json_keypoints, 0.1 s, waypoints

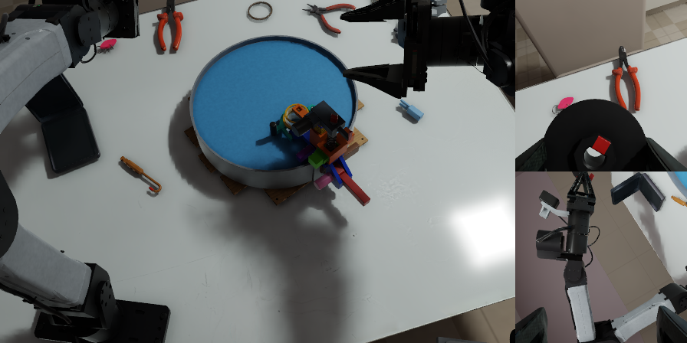R 333 -35 290, 7 98 -19, -48 -13 -87, 70. L 457 346 216, 78 20 -59, 13 -98 -15, 57. Camera -88 -1 737, 46 12 -88, 13 -99 -7
{"right": {"points": [324.0, -152.1, 312.8, 354.4, -28.6, 328.7, 311.4, -40.6, 250.8]}, "left": {"points": [363.2, 322.6, 286.9, 462.2, 308.5, 210.3, 452.1, 383.9, 221.9]}}

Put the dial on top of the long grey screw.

{"right": {"points": [325.6, -151.8, 314.2, 355.7, -28.1, 329.8, 312.0, -40.8, 251.5]}, "left": {"points": [350.4, 281.8, 292.9, 458.7, 263.9, 234.4, 451.0, 328.8, 236.8]}}
